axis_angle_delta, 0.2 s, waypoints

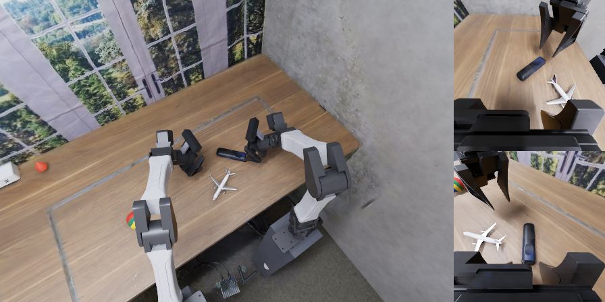R 345 -278 59, 56 52 -65, 67 -74 -1, 60. L 425 -72 58, -4 -75 -66, -100 3 2, 62. Camera -48 97 991, 42 -28 -86, -56 -83 0

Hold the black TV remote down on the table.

right position: 1.3 0.5 -1.0; rotation: -0.09 0.34 -0.94 1.0; gripper: 6.1
left gripper: 6.4
